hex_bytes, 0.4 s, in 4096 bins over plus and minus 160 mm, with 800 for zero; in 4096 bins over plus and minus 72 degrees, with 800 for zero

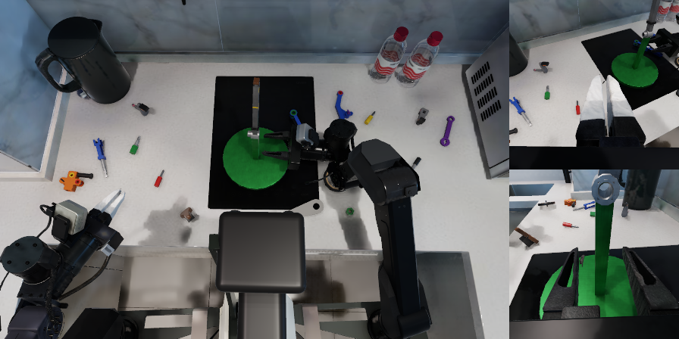R 27 816 348, -99 -1 12, 12 -1 99, 39. L -276 640 167, 42 27 87, 90 0 -43, 0. Camera 929, -1 95 32, 100 1 0

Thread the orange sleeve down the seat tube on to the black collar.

7F67ED9A17FD7FD8039AC800800800800800800FFF
